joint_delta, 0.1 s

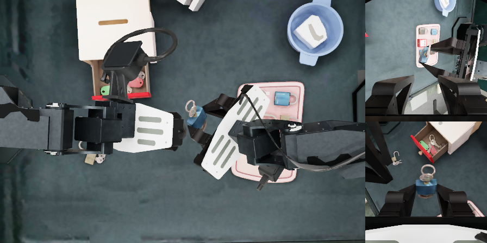R joints 5 -1 9 -15 53 -127, -14 -11 212, 14 53 -84, 79 -57 -22, 35. L joints -3 -9 6 0 58 -90, -28 37 272, -4 -58 -81, -5 -81 59, 40. Camera -2 16 869, -2 0 -100, -1 -100 0

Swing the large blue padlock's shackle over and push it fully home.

R488518459578565208465 L500500500500500500501
